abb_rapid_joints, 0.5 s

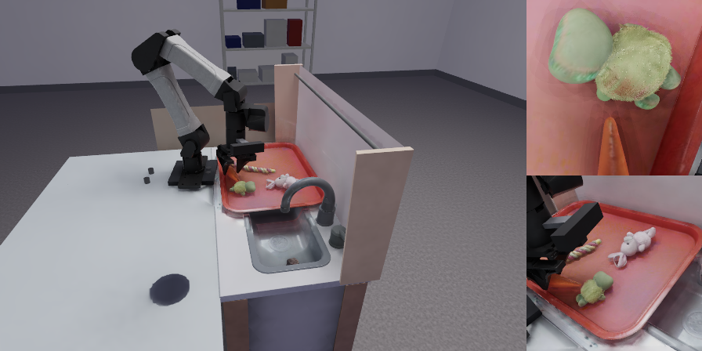R joints -17 66 32 -55 9 49, 123 -31 27, -3 -16 -99, -91 -40 9, 41. Camera 193 -913 524, 3 86 -51, 100 -4 0
MoveAbsJ [-16.7,66.0,32.3,-55.2,9.3,49.2], vmax, fine, tool0;
g_MoveTo 41.0;

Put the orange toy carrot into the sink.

MoveAbsJ [-16.7,67.3,32.3,-52.3,9.4,49.2], vmax, fine, tool0;
g_MoveTo 40.7;
